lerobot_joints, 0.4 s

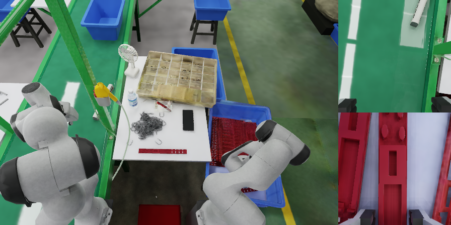R joints -46 63 6 -134 15 198 -107, 273 -555 -185, 1 0 -100, 100 7 1, 35. L joints 62 -23 -36 -150 -17 129 74, 364 487 272, 0 0 -100, 18 -98 0, 78. Camera -146 -46 1158, 56 -1 -83, 2 -100 3
{"right_j1.pos": -46.3, "right_j2.pos": 63.5, "right_j3.pos": 5.7, "right_j4.pos": -134.4, "right_j5.pos": 15.2, "right_j6.pos": 198.4, "right_j7.pos": -106.8, "right_grip.pos": 45, "left_j1.pos": 61.5, "left_j2.pos": -23.3, "left_j3.pos": -35.7, "left_j4.pos": -149.7, "left_j5.pos": -17.5, "left_j6.pos": 129.0, "left_j7.pos": 74.2, "left_grip.pos": 100}

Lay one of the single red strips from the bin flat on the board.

{"right_j1.pos": -45.6, "right_j2.pos": 63.5, "right_j3.pos": 5.4, "right_j4.pos": -134.2, "right_j5.pos": 15.5, "right_j6.pos": 197.9, "right_j7.pos": -106.6, "right_grip.pos": 36, "left_j1.pos": 61.5, "left_j2.pos": -23.3, "left_j3.pos": -35.7, "left_j4.pos": -149.7, "left_j5.pos": -17.5, "left_j6.pos": 129.0, "left_j7.pos": 74.2, "left_grip.pos": 100}
